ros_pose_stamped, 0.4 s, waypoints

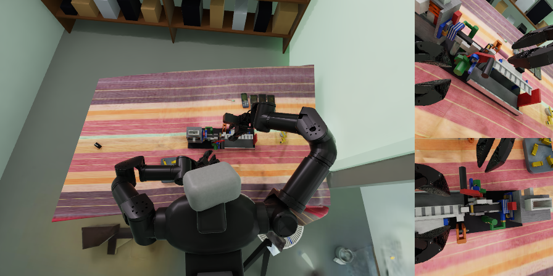R 441 -135 147, 4 36 -93, 99 -14 -1, 56. L 334 -28 92, 63 -39 -67, -76 -50 -42, 22. Camera 66 0 1286, 30 0 -96, -5 -100 -2
right_pose: {position: {x: 0.4407, y: -0.1354, z: 0.1470}, orientation: {x: -0.742, y: -0.645, z: -0.137, w: 0.124}}
right_gripper: {position: 0.0564}
left_pose: {position: {x: 0.3340, y: -0.0282, z: 0.0915}, orientation: {x: -0.764, y: 0.502, z: -0.405, w: 0.010}}
left_gripper: {position: 0.0215}

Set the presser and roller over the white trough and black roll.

right_pose: {position: {x: 0.4365, y: -0.2725, z: 0.1370}, orientation: {x: -0.876, y: -0.454, z: -0.140, w: 0.084}}
right_gripper: {position: 0.0571}
left_pose: {position: {x: 0.3341, y: -0.0282, z: 0.0917}, orientation: {x: -0.764, y: 0.502, z: -0.406, w: 0.010}}
left_gripper: {position: 0.0225}
